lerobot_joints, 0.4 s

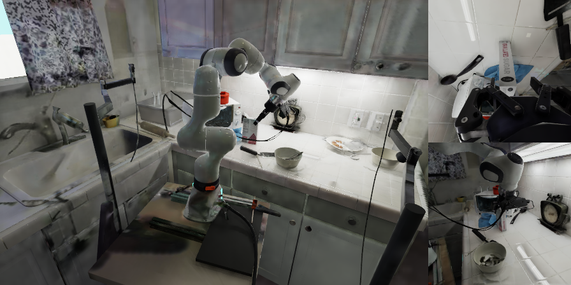R joints 14 6 -47 -118 37 104 -128, 493 -155 152, 11 56 -82, -98 18 -1, 81. Camera -877 -304 676, 86 26 -44, 29 -96 0
{"j1.pos": 14.2, "j2.pos": 5.9, "j3.pos": -47.2, "j4.pos": -118.4, "j5.pos": 37.1, "j6.pos": 104.3, "j7.pos": -127.7, "grip.pos": 93}

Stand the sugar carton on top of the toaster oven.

{"j1.pos": 16.5, "j2.pos": 5.0, "j3.pos": -45.4, "j4.pos": -119.3, "j5.pos": 37.0, "j6.pos": 107.7, "j7.pos": -123.0, "grip.pos": 83}
